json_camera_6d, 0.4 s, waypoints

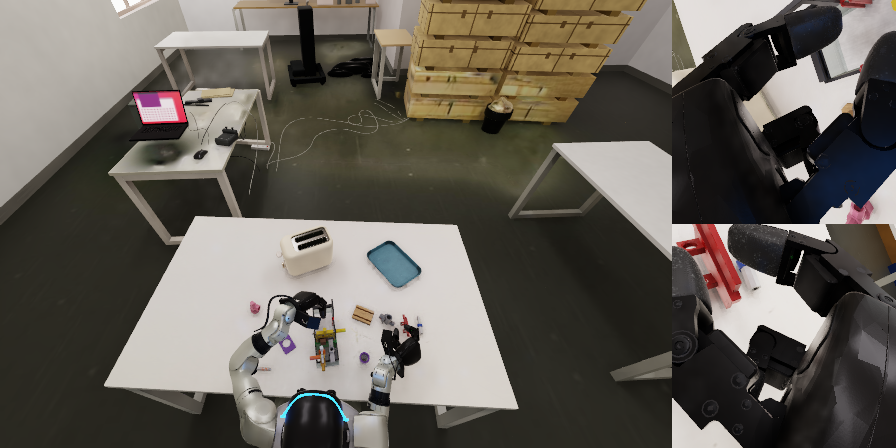R 242 387 996, -5 -32 95, 91 -40 -8, 22, tips 5 70 130, 4 100 126, -40 44 61. L -59 330 938, 42 81 41, -61 59 -54, 22, tips -2 -71 130, -2 -98 132, -41 -42 56. Camera 1088, 0 -67 -74
{"right": {"position": [0.242, 0.387, 0.996], "rotation": [-0.402, -0.861, -0.310, 0.914, -0.396, -0.085], "gripper": 0.022, "thumb": [0.005, 0.070, 0.130], "index": [0.004, 0.100, 0.126], "middle": [-0.040, 0.044, 0.061]}, "left": {"position": [-0.059, 0.330, 0.938], "rotation": [0.678, 0.025, -0.735, -0.606, 0.585, -0.539], "gripper": 0.022, "thumb": [-0.002, -0.071, 0.130], "index": [-0.002, -0.098, 0.132], "middle": [-0.041, -0.042, 0.056]}}

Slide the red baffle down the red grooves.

{"right": {"position": [0.268, 0.392, 1.000], "rotation": [-0.366, -0.891, -0.270, 0.920, -0.302, -0.252], "gripper": 0.028, "thumb": [0.005, 0.071, 0.130], "index": [0.004, 0.099, 0.126], "middle": [-0.040, 0.044, 0.061]}, "left": {"position": [-0.059, 0.330, 0.938], "rotation": [0.677, 0.026, -0.736, -0.607, 0.585, -0.538], "gripper": 0.029, "thumb": [-0.002, -0.072, 0.130], "index": [-0.002, -0.097, 0.132], "middle": [-0.041, -0.042, 0.056]}}
